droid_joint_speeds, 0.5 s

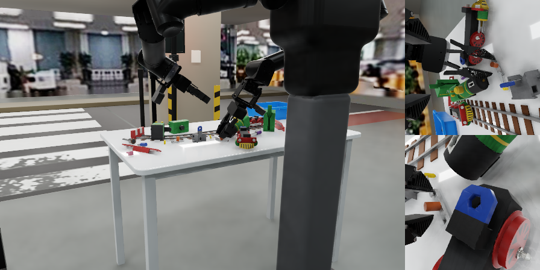R joints 113 -172 -75 -88 113 -45 23, 399 126 32, 35 38 -86, -93 22 -29, 32. L joints -45 73 -71 -92 -143 19 57, 393 218 195, 1 -83 -56, 98 -9 15, 67. Camera -729 828 344, 86 -46 -23, -47 -88 0

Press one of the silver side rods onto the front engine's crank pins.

[0.01, -0.02, 0.01, 0.04, 0.02, 0.02, -0.02, 0.68, 0.00, 0.00, 0.00, 0.00, 0.00, 0.00, 0.00, 0.32]
